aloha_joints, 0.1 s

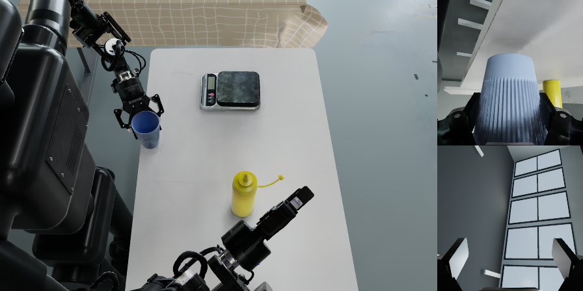R joints 34 -2 88 83 -39 23 -18, 541 -104 458, 72 61 33, 8 40 -92, 88. L joints 26 62 -52 -94 -34 -32 27, 162 250 71, 40 -74 -53, 88 48 0, 71. Camera 402 -407 1088, -2 52 -85, 100 4 0
[0.448, 1.074, -0.910, -1.633, -0.590, -0.558, 0.469, 0.81, 0.591, -0.039, 1.540, 1.451, -0.689, 0.400, -0.310, 1.00]

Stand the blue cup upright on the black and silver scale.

[0.490, 1.218, -0.956, -1.724, -0.690, -0.563, 0.468, 0.35, 0.591, -0.039, 1.540, 1.451, -0.689, 0.400, -0.310, 1.00]
